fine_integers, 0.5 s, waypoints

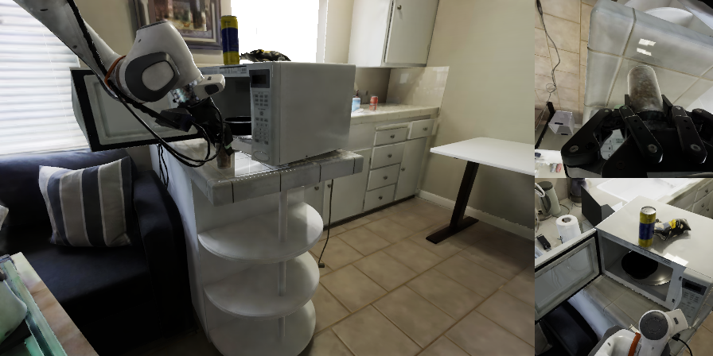R 564 -64 73, 46 -5 -89, 11 99 0, 44. Camera 59 -628 271, 73 58 -36, 62 -78 -1
56400,-6366,7283,1415,26543,-357,4431

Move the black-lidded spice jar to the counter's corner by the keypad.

55298,-9060,6768,2041,26523,-506,418
